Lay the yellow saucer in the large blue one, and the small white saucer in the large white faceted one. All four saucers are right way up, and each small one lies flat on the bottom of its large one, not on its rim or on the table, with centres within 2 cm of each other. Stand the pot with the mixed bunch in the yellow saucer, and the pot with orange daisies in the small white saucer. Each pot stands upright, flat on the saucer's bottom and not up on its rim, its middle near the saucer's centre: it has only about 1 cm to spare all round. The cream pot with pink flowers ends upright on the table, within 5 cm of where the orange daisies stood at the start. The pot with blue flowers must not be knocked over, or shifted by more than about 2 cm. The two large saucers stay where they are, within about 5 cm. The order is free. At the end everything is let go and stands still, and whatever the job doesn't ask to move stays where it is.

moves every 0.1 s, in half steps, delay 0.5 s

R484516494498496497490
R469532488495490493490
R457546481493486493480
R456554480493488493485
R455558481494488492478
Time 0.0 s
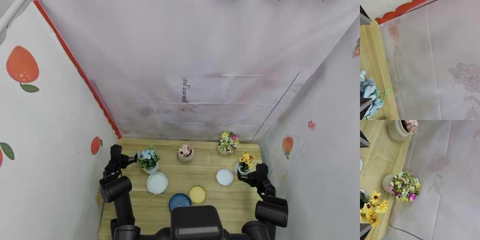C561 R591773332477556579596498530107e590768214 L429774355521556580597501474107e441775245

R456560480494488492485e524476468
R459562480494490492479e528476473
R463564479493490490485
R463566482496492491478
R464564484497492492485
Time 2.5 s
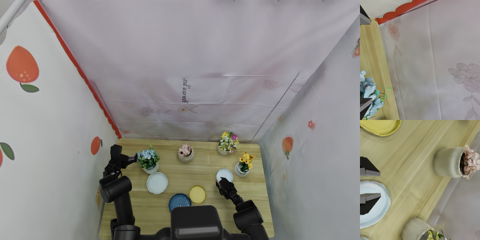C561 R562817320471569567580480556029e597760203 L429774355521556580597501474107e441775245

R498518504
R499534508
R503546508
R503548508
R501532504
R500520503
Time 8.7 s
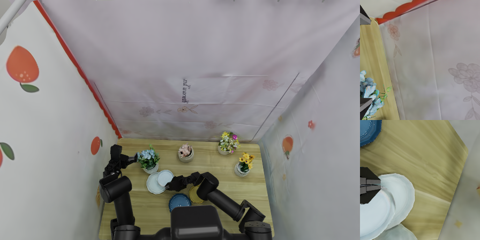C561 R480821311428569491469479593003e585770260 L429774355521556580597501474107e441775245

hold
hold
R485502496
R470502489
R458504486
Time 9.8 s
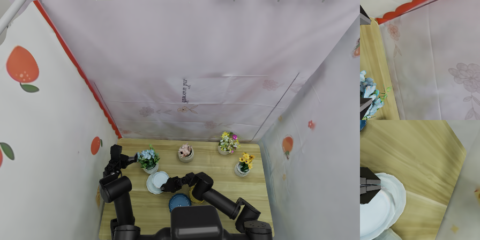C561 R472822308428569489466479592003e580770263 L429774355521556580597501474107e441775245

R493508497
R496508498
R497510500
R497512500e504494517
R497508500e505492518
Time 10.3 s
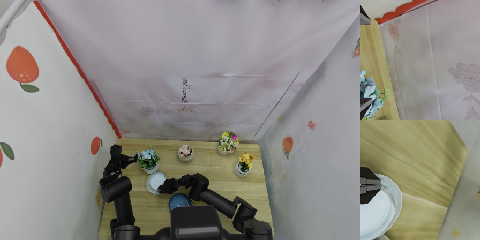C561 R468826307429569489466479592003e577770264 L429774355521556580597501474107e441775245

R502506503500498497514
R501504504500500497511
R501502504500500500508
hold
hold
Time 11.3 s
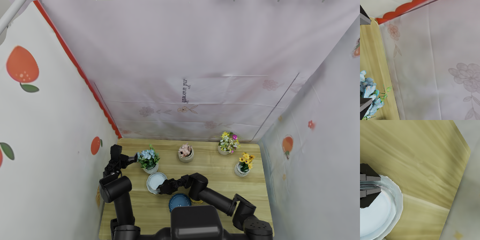C561 R468829307429569489466479592013e577769267 L429774355521556580597501474107e441775245

R507454490
R528452495498500497500
R550462501495500493500
R564482514494500492500
R567498519491500491500
R571506524490502490507
R571506524492504489507
R571502521489504488508
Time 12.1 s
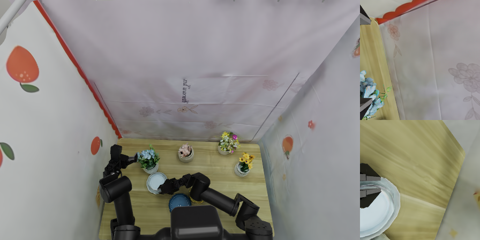C561 R471822306430570488465482592013e581768267 L429774355521556580597501474107e441775245

R572500518488504489505
R572494518486506488506
R572492515484508487500
R569488518488508489506
R569488518488506489505
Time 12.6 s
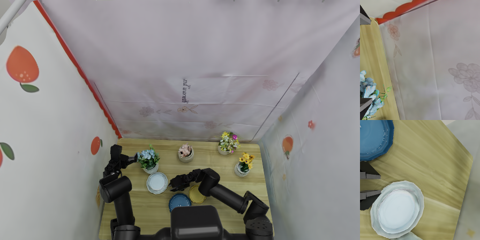C561 R489822310436575482465493593019e591765268 L429774355521556580597501474107e441775245

R541490510493502493500
R535492512497502495500
R542492507494502495500
R544492510495502493500
R527492508498502497500
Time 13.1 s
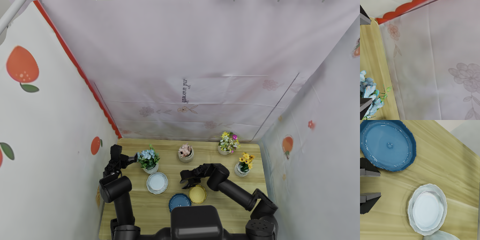C561 R507820313443578474470510595028e598761269 L429774355521556580597501474107e441775245

R522498504498502497500
R521502502497500495500
R521504502
R518506502496502498500
R517506500
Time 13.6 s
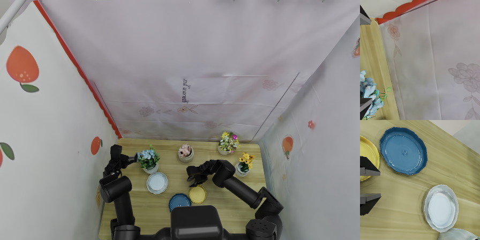C561 R516819316447579471473516595030e603758270 L429774355521556580597501474107e441775245

R516504501
R514504500498500497500
R513504498
R513504501
R510504500
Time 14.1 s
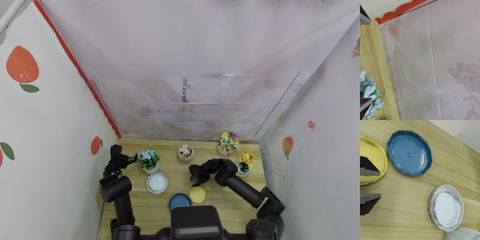C561 R521819316448580470474519595030e604757271 L429774355521556580597501474107e441775245

R506502498
R503502498
hold
hold
R505516497
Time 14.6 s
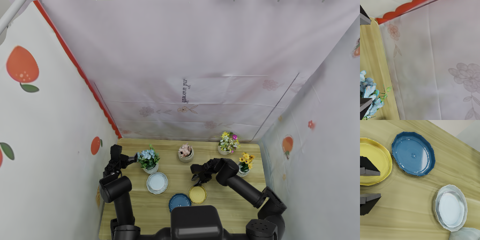C561 R523820317449580469474520594030e605757270 L429774355521556580597501474107e441775245

R507532493
R506544488
R504548488
R500538490
R499526491
R498512494500500500470
R498506497499500498470
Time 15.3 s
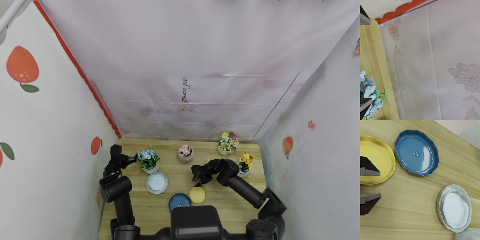C561 R524823316449580469474520595030e605757270 L429774355521556580597501474107e441775245

R499502498500500500482
hold
hold
hold
R502490499
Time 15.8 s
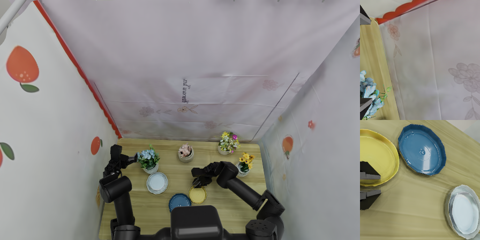C561 R525830314449580469474521594010e604759268 L429774355521556580597501474107e441775245

R500478500
R498462501
R498454501
R499468506
R498488504
R500496503
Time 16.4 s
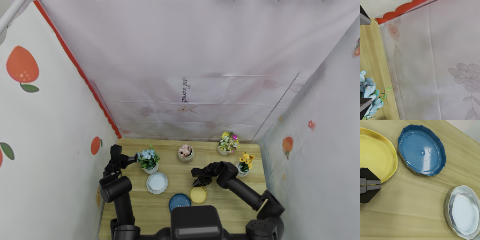C561 R525829314449580469474521594002e604758268 L429774355521556580597501474107e441775245

R500496503
R498496501
R498496501
hold
hold
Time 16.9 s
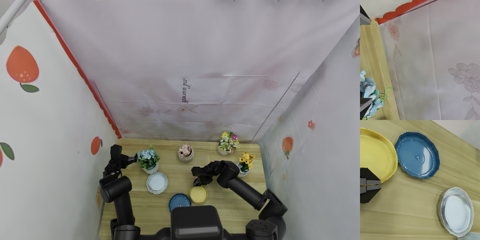C561 R524823314449580469474521594002e606757268 L429774355521556580597501474107e441775245

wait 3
R488492489500506500499
R474482477500514500499
R463488462498516501499
R467498460498516501499
R469502463498516501499
R480500475500510500499
R483502480500508500499
R486504483501508502499
R485506482500506503499
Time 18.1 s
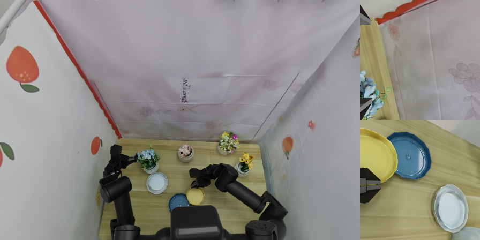C561 R520821310447580474484521597002e606759265 L429774355521556580597501474107e441775245

R488506486500506500499
R489504488500506500499
R489502488500506500499
R490504490
R490502490500504500499
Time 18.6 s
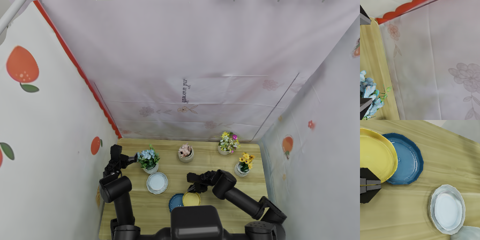C561 R516821305444580479493521598002e605762260 L429774355521556580597501474107e441775245

R491504491
R493502493
R496502498
hold
hold
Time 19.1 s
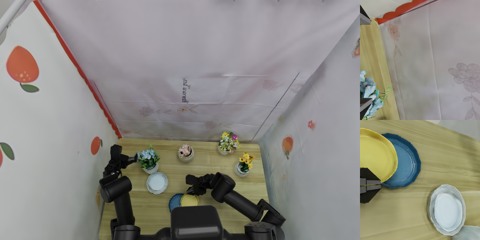C561 R514822302444581482498521598002e604763257 L429774355521556580597501474107e441775245

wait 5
R484500494
R467500491
R456504490
R458506493
R464508494
R476512497
R486518498
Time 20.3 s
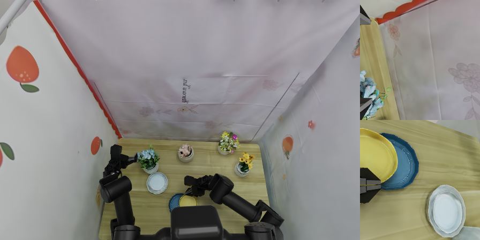C561 R511822301443581483499521598002e602764256 L429774355521556580597501474107e441775245

R492518499
R492514499
R494510499
R497510500
R500510500
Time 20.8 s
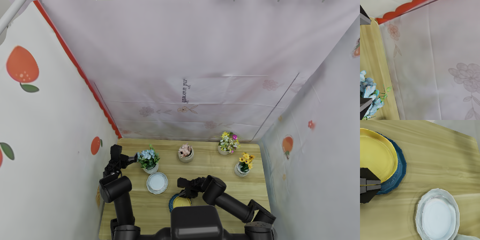C561 R502825299443580483499521598002e596767257 L429774355521556580597501474107e441775245

R502512499
R500510500
R500504497498502501514
R501502494498502501513
R502502496500500500510
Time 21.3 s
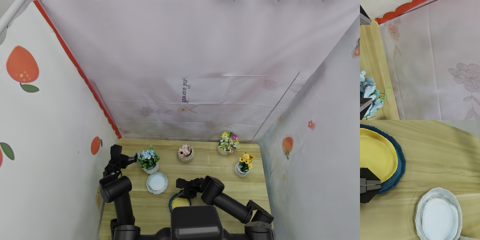C561 R501828299443581483499521598002e594768257 L429774355521556580597501474107e441775245

hold
hold
hold
hold
hold
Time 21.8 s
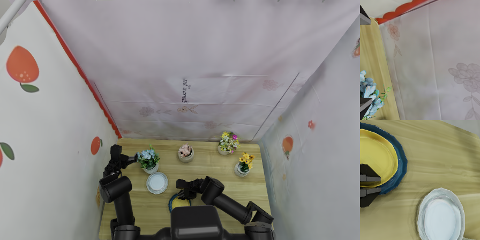C561 R500830298443580482500521598012e594768256 L429774355521556580597501474107e441775245

hold
R502476506
R504454512
R525456524502512506500
R545468532502524510500
R561494528504530512513
R563506524505532514513
R568518520504532512523
R568518520504532512517
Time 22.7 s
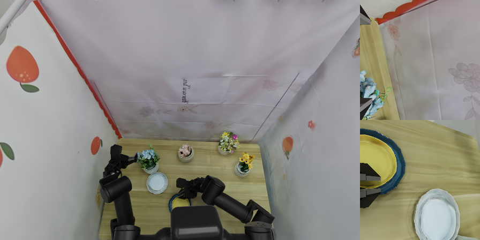C561 R502824300442580484501520598014e596767256 L429774355521556580597501474107e441775245

R569520518502534510526
R572520518504534509518
R572514515507532510526
R576514515507532510518
R575512513506532508526
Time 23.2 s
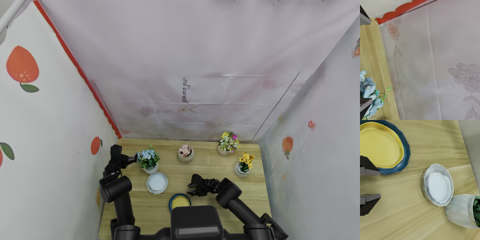C561 R516822308431573505524516596035e604766241 L429774355521556580597501474107e441775245

R574508514506534508518
R572502512509532509527
R573502510507532507519
R573502510507532507514
R573498510509532506505
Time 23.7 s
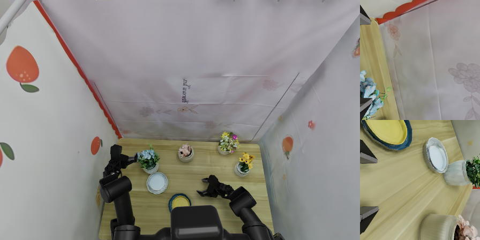C561 R533825314430564530549513586073e607763224 L429774355521556580597501474107e441775245

R576498507509532506500
R573498507509530506500e466498458
R575498506511532505500e462500460
R574496504511532505500
R576498500510532503500
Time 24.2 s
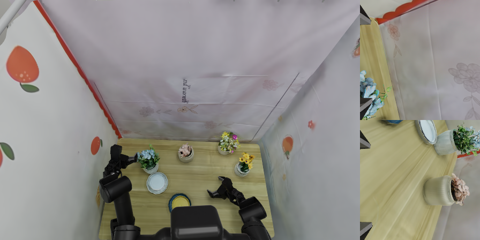C561 R551823319437555555570509570105e604760210 L429774355521556580597501474107e441775245

R576498500511532502500
R574498497512532504500
R575498496512532504500
R574498494513532501500e494494487
R574496494513532501500e501494492
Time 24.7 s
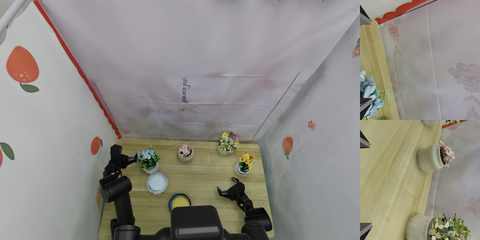C561 R569821322453545576587506549105e597759201 L429774355521556580597501474107e441775245

R540504491506516501500
R537504496506514501500
R546500502507520500500
R544500503507520500500e510500507
R527500503506512501500e525494507
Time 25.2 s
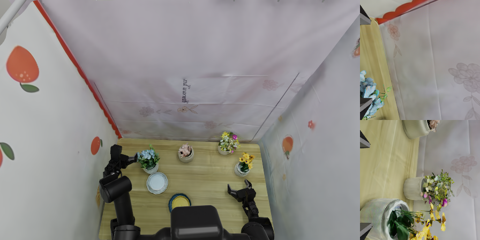C561 R588818322478533592597502523105e591759197 L429774355521556580597501474107e441775245

R515506507502504499500
R514506512502506499500
R515502514503506500500
R511502512503506500500e516502513
R511504509e521498512
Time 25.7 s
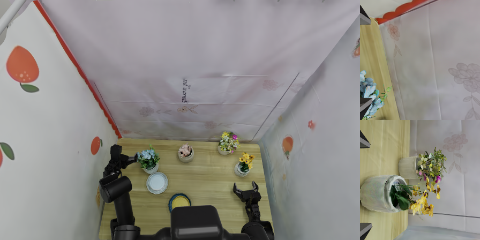C561 R598817323492526596600501508105e591759198 L429774355521556580597501474107e441775245

R505506507500502500500
R507504507
R507502507502504499500
R509504506
R504504502e509500506
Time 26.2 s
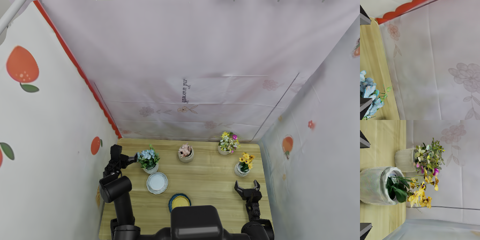C561 R602817325497523597600500503105e593760200 L429774355521556580597501474107e441775245

R503504500e511496502
R500504497
R500504497
hold
hold
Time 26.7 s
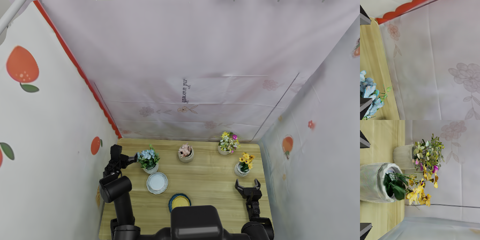C561 R603817327499522597600500501105e594761202 L429774355521556580597501474107e441775245

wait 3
R499506513
R497508527
R495506545
R495506555
R495506559
R497506561
R498506553
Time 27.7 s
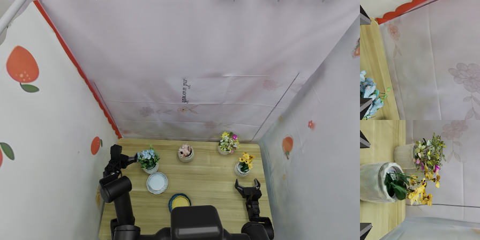C561 R603818329499523597600500501105e595761204 L429774355521556580597501474107e441775245

R496504547
R497504534
R497500524
R496500512501500502460
R496500505501500502460e509498506
